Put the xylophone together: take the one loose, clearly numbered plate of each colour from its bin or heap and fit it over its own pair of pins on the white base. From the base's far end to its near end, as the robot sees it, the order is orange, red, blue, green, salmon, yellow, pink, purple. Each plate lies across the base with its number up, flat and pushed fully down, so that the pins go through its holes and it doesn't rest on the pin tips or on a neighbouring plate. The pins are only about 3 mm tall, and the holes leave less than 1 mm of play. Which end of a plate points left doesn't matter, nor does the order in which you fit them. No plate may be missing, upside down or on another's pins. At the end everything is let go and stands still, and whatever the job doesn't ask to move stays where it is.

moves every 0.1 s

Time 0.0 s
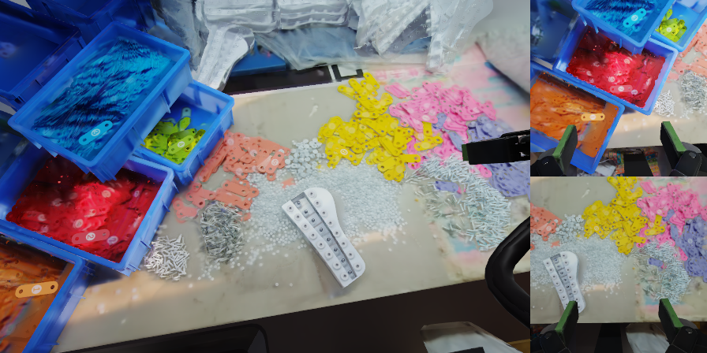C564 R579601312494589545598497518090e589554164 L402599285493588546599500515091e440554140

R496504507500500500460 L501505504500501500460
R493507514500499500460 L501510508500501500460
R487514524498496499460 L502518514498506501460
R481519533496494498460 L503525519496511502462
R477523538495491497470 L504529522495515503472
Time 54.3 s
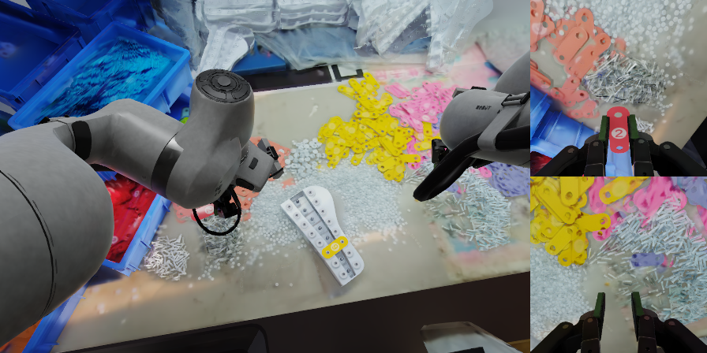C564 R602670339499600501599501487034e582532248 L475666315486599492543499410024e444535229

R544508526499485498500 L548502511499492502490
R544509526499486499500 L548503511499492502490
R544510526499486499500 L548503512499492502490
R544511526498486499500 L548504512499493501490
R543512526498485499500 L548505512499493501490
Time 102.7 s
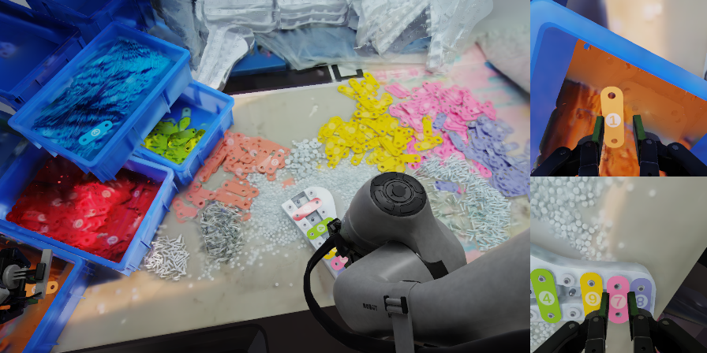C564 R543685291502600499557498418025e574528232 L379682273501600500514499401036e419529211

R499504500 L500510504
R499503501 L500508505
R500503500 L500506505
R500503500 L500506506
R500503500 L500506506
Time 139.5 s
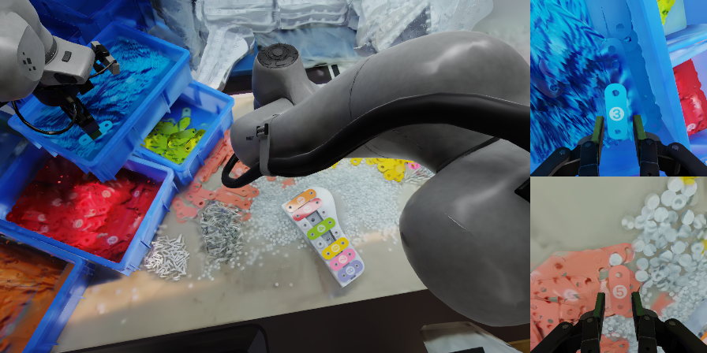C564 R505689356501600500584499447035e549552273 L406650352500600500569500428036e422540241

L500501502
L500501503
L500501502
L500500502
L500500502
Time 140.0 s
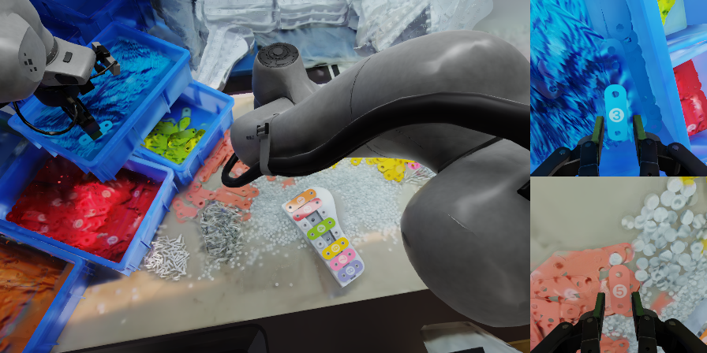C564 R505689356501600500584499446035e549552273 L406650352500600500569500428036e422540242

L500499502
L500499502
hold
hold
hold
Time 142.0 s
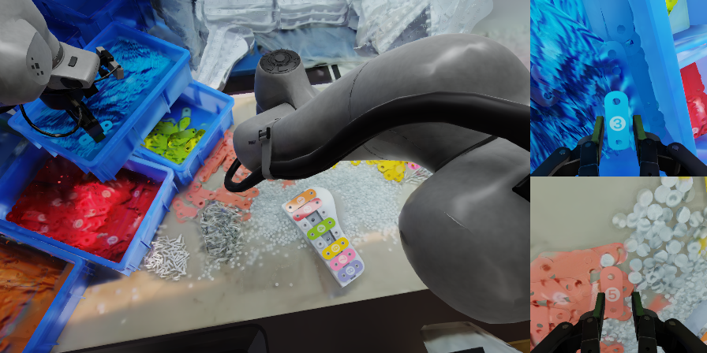C564 R506691354501600499584498446035e549553274 L406654352501600499569499428036e422542244

R497507506 L500500502
R497507505
R498505504
R498503504
R498501504
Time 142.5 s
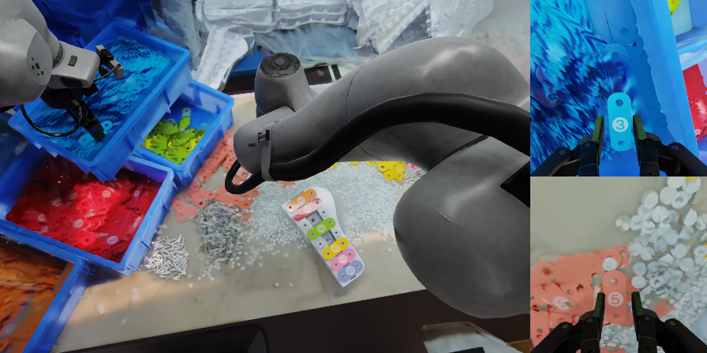C564 R506693355501600500584499446035e549554275 L406654353500600500569500428036e422542244

R498500503
hold
hold
hold
hold
hold
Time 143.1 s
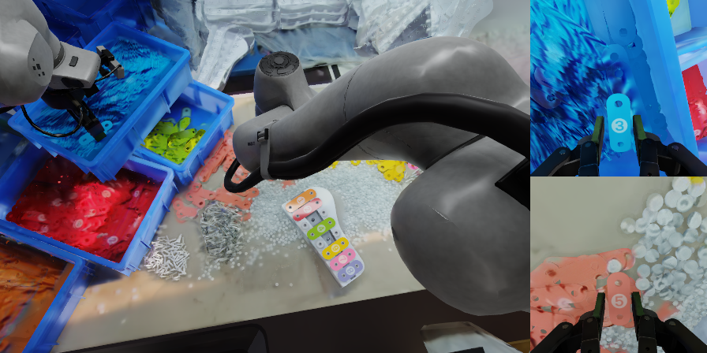C564 R505693356501600500585500447035e548554275 L406654353500600500569500428036e422542244

R501500499499499501465 L499500499500500500464
R501501499499500500465 L499501499500500500464
R501501498499500500468 L499501499499500500467
R501501497499500500475 L499502499499500500476
R500501497499500500475 L499502499499500500476
R500501497499500500475 L499502499499500500476
R500501497 L499502499
R500501497 L499502499
R500501497 L499502499
R500501497 L499502499
R500501497 L499502499
R500501497 L499502499
R500501498 L499502499
R500501498 L499502499
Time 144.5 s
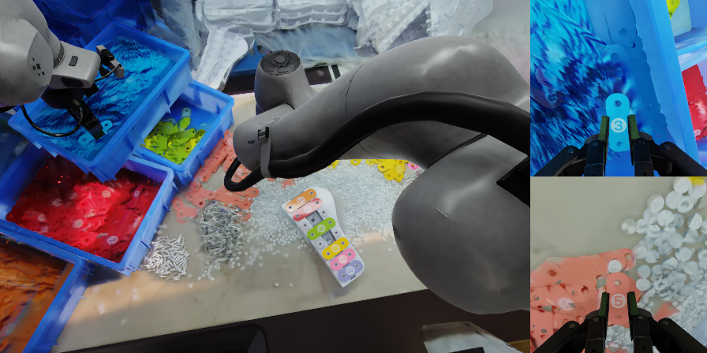C564 R505693356500600500585500447024e549554275 L406654353500600500569500428024e422542244

R501501498 L499502499
R501494498 L499502499
R501487498 L499502499
R501479497 L499502499
R502472497500502500490 L499502499
R505462492502504500490 L499502499
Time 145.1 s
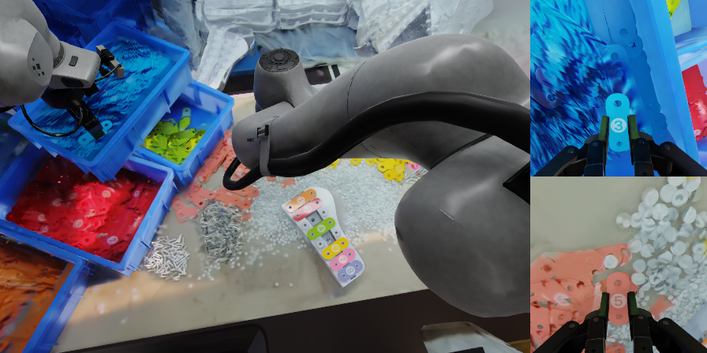C564 R506691354501600497585498447024e549553274 L406654353500600500569500428025e422542244

R509453487503506500490 L499502499
R515452478503508500490 L499502499
R520454470503510500490 L499502499
R524460464503511500490 L499502499
R526465461503512499490 L499502499
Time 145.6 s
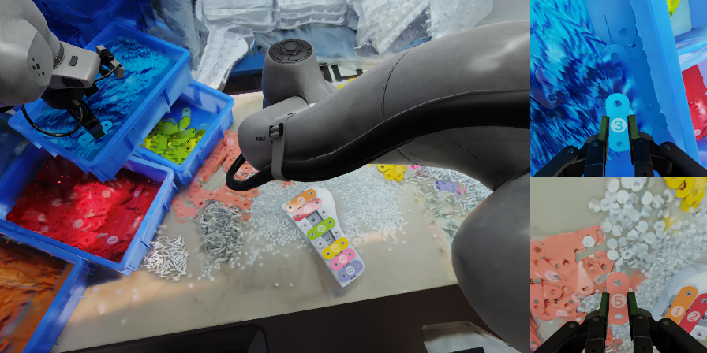C564 R510681346501600496581497441024e554544266 L406654353500600500569500428025e422542244

R526470459503512499490 L499502499
R526473459504511499490 L499502499
R525476459505511499490 L499502499
R525478460505511500490 L499502499
R525481462506511500490 L500502499
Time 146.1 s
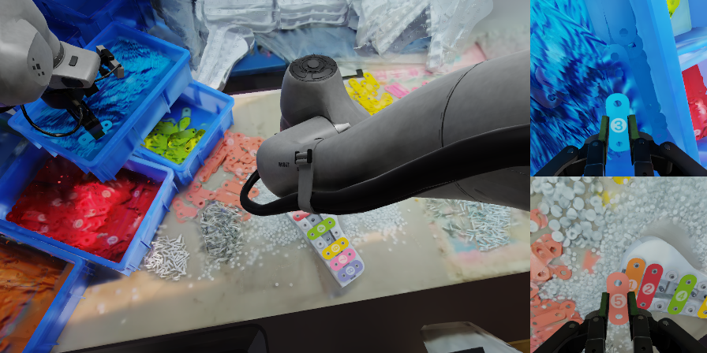C564 R518677332502600493575494434024e560537256 L406654353500600500569500428025e422542244

R525483463507511500490 L500502499
R525487464507511500490 L499502499
R525489464507510500490 L499502499
R524493465507510500490 L500501499
R523495466508510500490 L500502499
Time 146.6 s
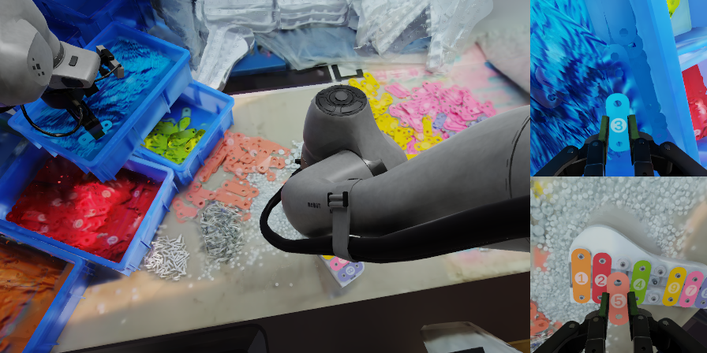C564 R528677315503600492566492425025e567532245 L406654353500600500569500428025e422542244

R516494478508507500490 L500502499
R513497481507507501490 L500502499
R510499485507507501490 L500502499
R509501487507507501490 L500501499
R507499492507505501490 L499502499
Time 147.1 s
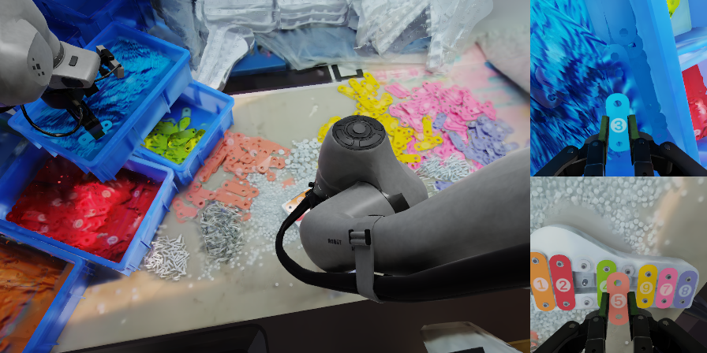C564 R533680305504600493561492421025e570530240 L406654353500600500569500428025e422542244

R504499497507504501490 L499502499
R502500501507504501490 L500502499
R501500503507504501490 L500502499
R500501504507504501490 L500502499
R500502504506503501490 L500501499
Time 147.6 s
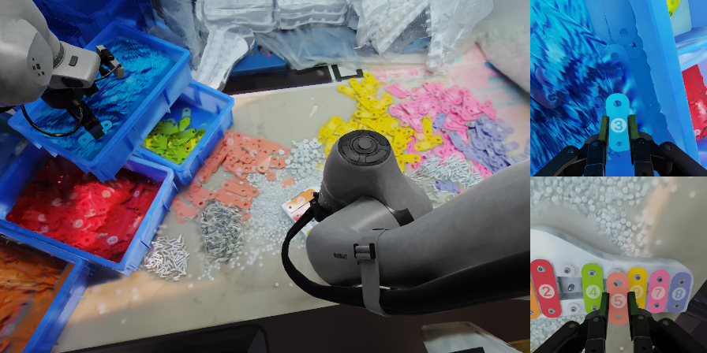C564 R535683302504600493558492419025e570530240 L406654353500600500569500428025e422542244

R499503505506503501490 L499501499
R499504505506503501490 L500502499
R498503506506503501490 L500502499
R498501507506502501490
R497498509506502501490
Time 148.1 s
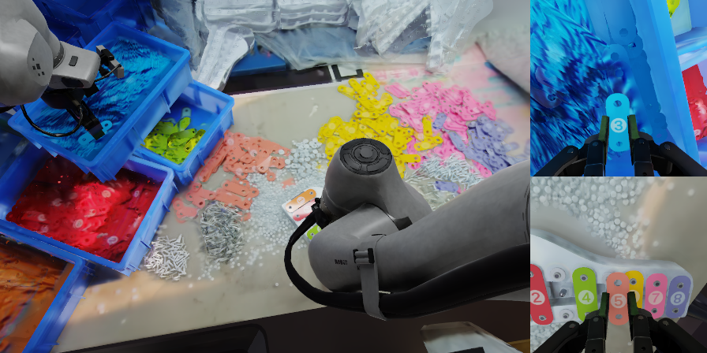C564 R536685301504600494557493418025e569530242 L406654353500600500569500428025e422542244

R496497509506502501490 L500501499
R496496510506502501490 L500502499
R496495509506502501490 L500502499
R497496507504502501490 L500501499
R498497503 L500501499
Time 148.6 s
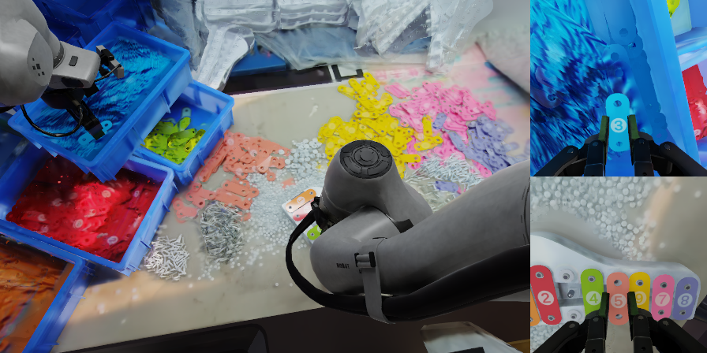C564 R535685303503600497556496418024e569531242 L406654353500600500569500428025e422542244

R499497501 L500502499
R499497500 L500502499
R500498499 L500501499
R500498499
R501498499
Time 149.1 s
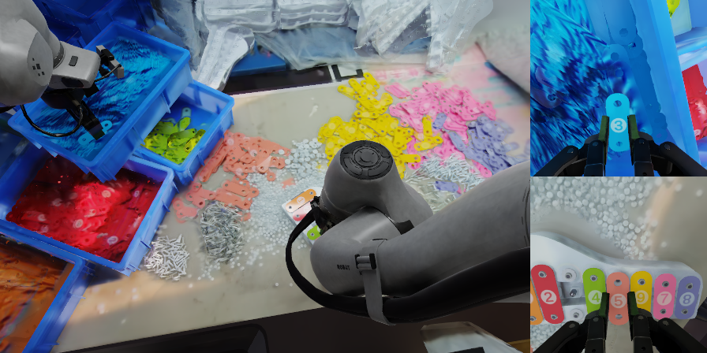C564 R535685303503600498556497417024e569530242 L406654353500600500569500428025e422542244

R501498500
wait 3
L500502499
R500502499 L500502499
R501503499 L500502499
R501504499
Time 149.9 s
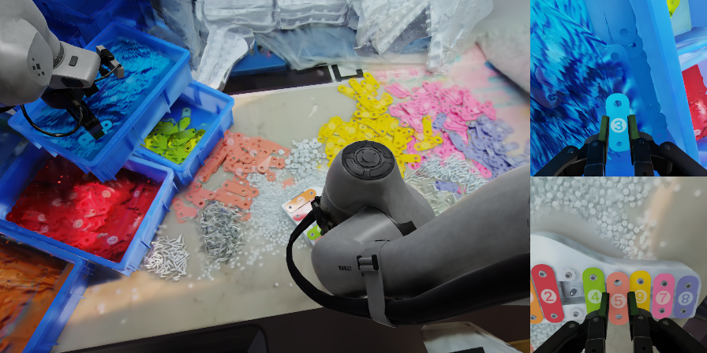C564 R535684303502600498556497417024e570530241 L406654353500600500569500428025e422542244

R500504500
R500505501
R500505501
R499506501
R499506502
R499506502
R499506502
R499506502
R499506502
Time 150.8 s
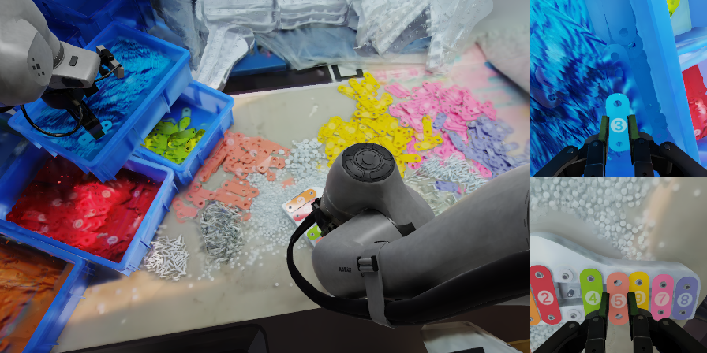C564 R535685303503600498556497417024e569530241 L406654353500600500569500428025e422542244

R499505502
R499503502
R499502502
R499502502
R499502502
R499502502
R499502501
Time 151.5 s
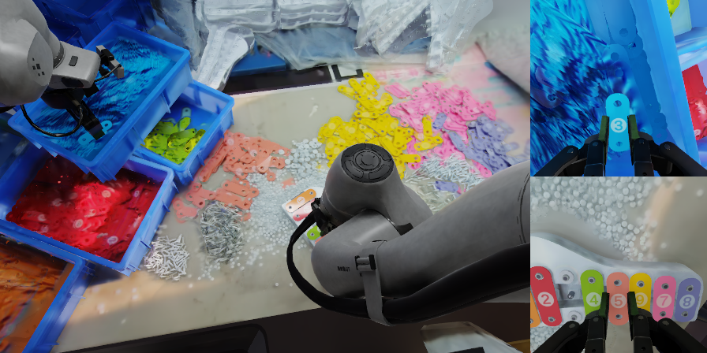C564 R535686303503600499556497417025e569531242 L406654353500600500569500428025e422542244

hold
R500500500
hold
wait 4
R500500499500500500514
R500499499500500500510
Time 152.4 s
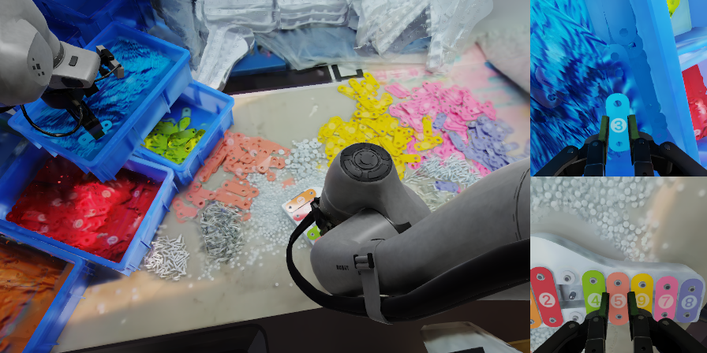C564 R535686303503600499556497417028e569531243 L406654353500600500569500428025e422542244

R500500499500500500510
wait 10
R500493499
R500487499
R500487499
R501487499
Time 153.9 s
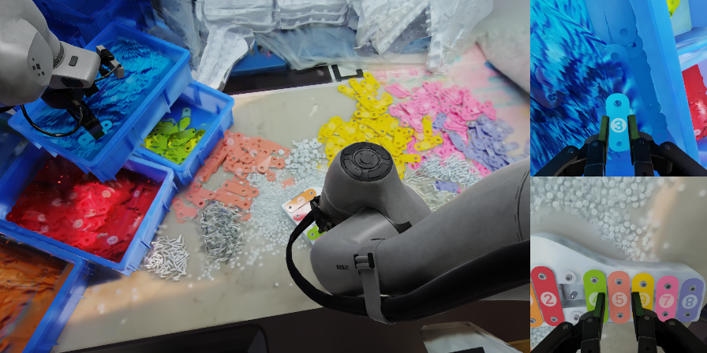C564 R535686304502600499556498417034e569531242 L406654353500600500569500428025e422542244

R501489498
R501490498
R502491497
R502492497
R501492498
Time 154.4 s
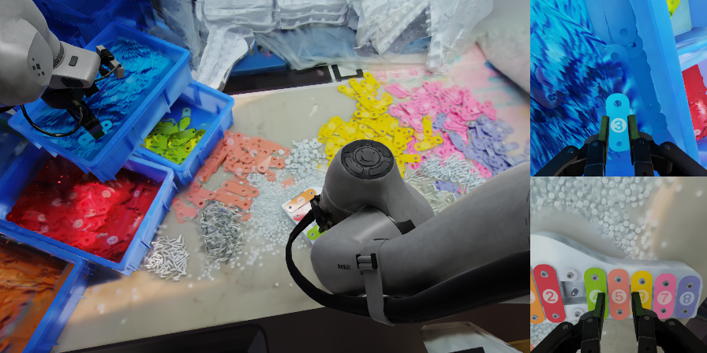C564 R535684304503600498556497417034e570530241 L406654353500600500569500428025e422542244

R501494499
R501497499
hold
hold
R501502500
